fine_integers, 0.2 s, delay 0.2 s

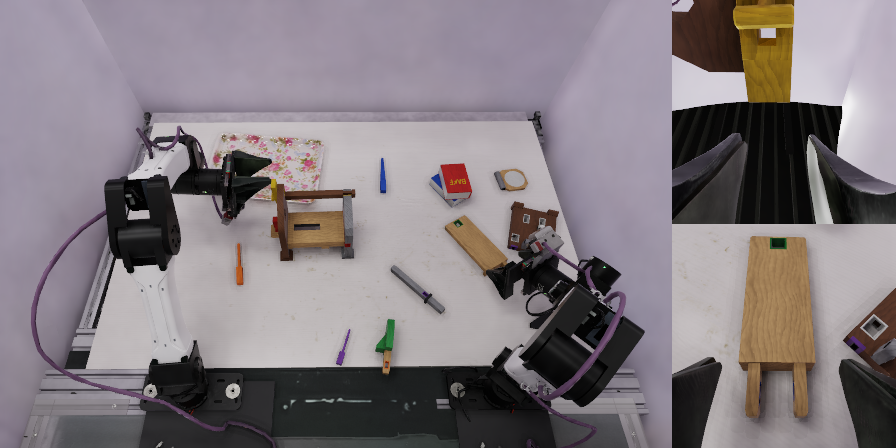R 264 -364 60, 81 47 -34, 50 -86 1, 85. L 394 166 213, 4 -99 -11, 100 4 -3, 47. Camera -189 24 952, 53 -1 -85, 0 -100 0
26353,-36403,6035,-22780,-6264,-15997,8505,39403,16598,21261,12478,13291,-11461,4695

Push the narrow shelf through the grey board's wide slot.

26499,-36192,5974,-22695,-6146,-16024,8507,39392,16588,21247,12478,13296,-11474,4694
